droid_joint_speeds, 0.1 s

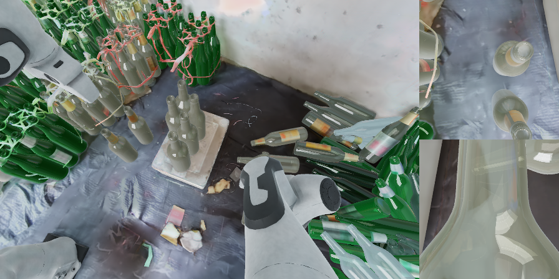R joints -13 1 -1 -147 36 144 -4, 438 -357 181, 11 33 -94, 10 -94 -32, 66. L joints 2 -11 -5 -123 -1 112 54, 492 249 405, 0 1 -100, -20 -98 0, 51. Camera 269 -223 866, 39 12 -91, 30 -95 0

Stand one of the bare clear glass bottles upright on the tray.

[-0.12, 0.02, -0.07, 0.29, 0.50, -0.97, -1.32, 0.67, 0.00, 0.00, 0.00, 0.00, 0.00, 0.00, 0.00, 0.33]
